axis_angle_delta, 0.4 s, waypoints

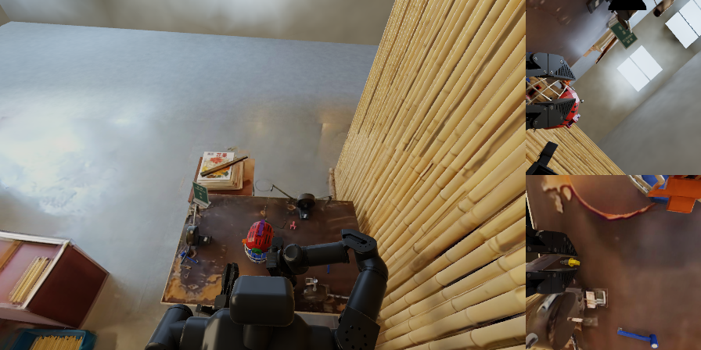R 291 -134 63, -7 -31 -95, -1 -95 32, 20. L 318 129 164, 99 -7 12, -14 -67 73, 31. Camera -99 -3 1261, 66 1 -75, 5 -100 2

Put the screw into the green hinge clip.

right position: -0.3 -1.4 -4.5; rotation: -0.94 0.01 -0.33 2.7; gripper: 2.0
left position: 0.0 0.0 0.0; gripper: 3.0
